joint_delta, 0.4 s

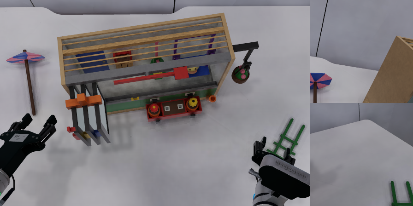R joints 36 106 -12 92 -10 -100 -29, 292 -276 51, 72 -35 -60, -45 -89 -3, 52. L joints -35 -62 22 -117 63 71 19, 330 238 190, 81 -31 -50, -16 -93 33, 53. Camera 156 4 868, 30 0 -96, -1 -100 0

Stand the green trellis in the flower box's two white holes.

R464528489444494498522501 L500500500500500500500501
